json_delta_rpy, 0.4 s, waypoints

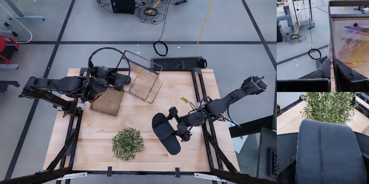R -134 -138 214, -20 79 -58, 81 47 36, 66. L 112 123 384, 82 -49 -29, -51 -86 1, 2. Camera -251 4 931, 41 1 -91, 1 -100 -1

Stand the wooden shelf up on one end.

{"right": {"position": {"x": 0.1, "y": 0.1, "z": 0.0}, "rotation": {"roll": -0.1, "pitch": -0.1, "yaw": 0.0}, "grip": 0.35}, "left": {"position": {"x": 49.6, "y": -27.1, "z": 3.6}, "rotation": {"roll": 3.5, "pitch": 6.5, "yaw": 1.2}, "grip": 0.00}}
